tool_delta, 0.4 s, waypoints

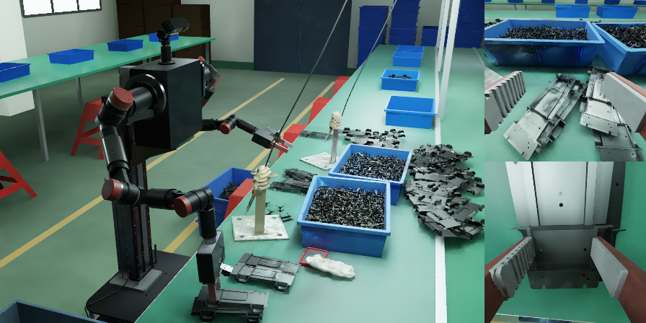R -77 838 1215, 8 100 -3, -17 -1 -98, 52. L 210 734 2194, 87 36 -34, -37 0 -93, 70. Camera 894, 0 34 94, 100 0 0

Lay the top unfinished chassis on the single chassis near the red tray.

R514456478500500504477 L500500500500500500500
